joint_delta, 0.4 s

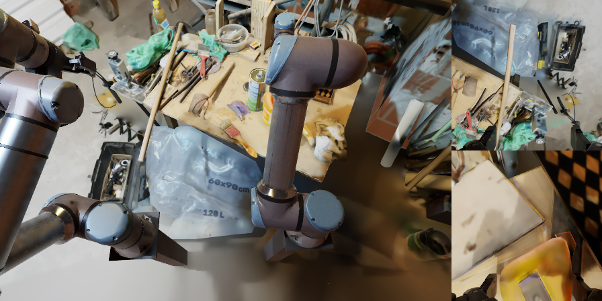R joints 80 -50 87 -134 -98 -135, 724 -331 21, 10 -14 -98, -82 -58 0, 87. L joints 73 -126 112 -102 -82 -15, 372 371 426, 47 1 -88, 0 100 1, 88. Camera -177 -30 962, 47 -1 -89, -5 -100 -2

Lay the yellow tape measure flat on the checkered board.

R500500500500500500459
